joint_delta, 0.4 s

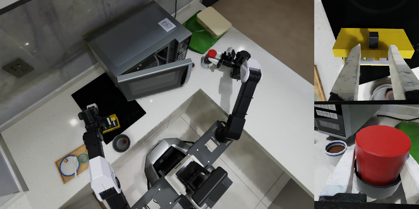R joints -55 148 -69 -68 73 -9, 410 -631 103, 95 32 -3, 32 -95 -1, 56. L joints -19 140 -123 41 -4 0, 512 158 133, 51 -20 -84, -36 -93 0, 35. Camera 164 69 926, 26 -23 -94, -66 -75 0

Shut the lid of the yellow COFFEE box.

R512498529464491508460 L500500500500500500499
